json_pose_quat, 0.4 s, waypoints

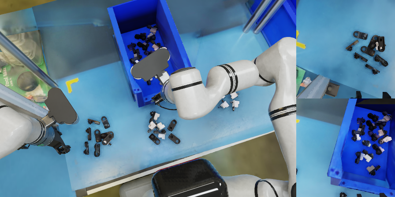R 334 -62 171, 28 -1 -96, 27 -96 9, 36. L 289 277 149, 0 0 -100, -95 -32 0, 44. Camera 134 53 908, 26 -8 -96, -30 -95 0
{"right": {"position": [0.334, -0.062, 0.171], "rotation": [0.027, 0.979, 0.141, 0.141], "gripper": 0.036}, "left": {"position": [0.289, 0.277, 0.149], "rotation": [0.002, 0.814, -0.581, 0.000], "gripper": 0.044}}

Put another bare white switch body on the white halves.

{"right": {"position": [0.244, -0.012, 0.070], "rotation": [0.035, 0.970, 0.217, 0.102], "gripper": 0.037}, "left": {"gripper": 0.045}}
